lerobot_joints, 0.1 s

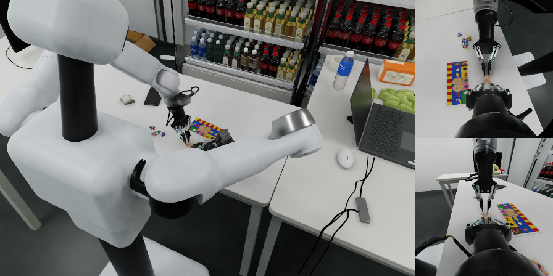R joints 26 54 -114 88 77 24 -13, 471 5 9, 21 84 -49, 97 -24 0, 10. L joints -44 -74 115 -83 -64 13 38, 479 42 12, -6 -25 -97, -97 24 0, 18. Camera -308 -466 978, 62 32 -71, 46 -89 0
{"right_j1.pos": 25.9, "right_j2.pos": 54.2, "right_j3.pos": -113.6, "right_j4.pos": 87.6, "right_j5.pos": 76.9, "right_j6.pos": 23.6, "right_j7.pos": -13.4, "right_grip.pos": 11, "left_j1.pos": -43.9, "left_j2.pos": -74.1, "left_j3.pos": 114.9, "left_j4.pos": -83.2, "left_j5.pos": -63.6, "left_j6.pos": 12.7, "left_j7.pos": 37.8, "left_grip.pos": 20}

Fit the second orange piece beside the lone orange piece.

{"right_j1.pos": 25.9, "right_j2.pos": 54.2, "right_j3.pos": -113.6, "right_j4.pos": 87.6, "right_j5.pos": 76.9, "right_j6.pos": 23.6, "right_j7.pos": -13.4, "right_grip.pos": 11, "left_j1.pos": -43.8, "left_j2.pos": -73.8, "left_j3.pos": 114.5, "left_j4.pos": -83.3, "left_j5.pos": -63.5, "left_j6.pos": 12.8, "left_j7.pos": 37.7, "left_grip.pos": 17}
